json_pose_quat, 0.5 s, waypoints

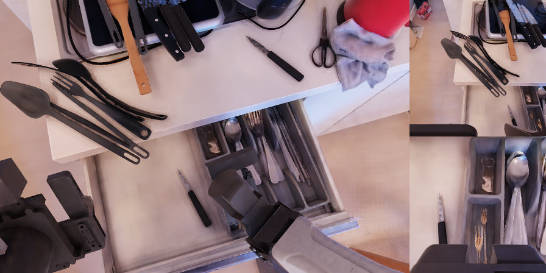R 300 -30 107, 46 11 -88, 12 -99 -5, 3. L 335 218 395, 71 3 -70, 4 -100 0, 74. Camera 287 39 792, 25 -6 -97, -25 -97 0
{"right": {"position": [0.300, -0.030, 0.107], "rotation": [0.041, -0.968, -0.054, -0.243], "gripper": 0.003}, "left": {"position": [0.335, 0.218, 0.395], "rotation": [0.010, -0.922, -0.017, -0.388], "gripper": 0.074}}

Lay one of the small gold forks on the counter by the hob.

{"right": {"position": [0.433, -0.029, 0.215], "rotation": [0.085, -0.945, -0.182, -0.258], "gripper": 0.000}}
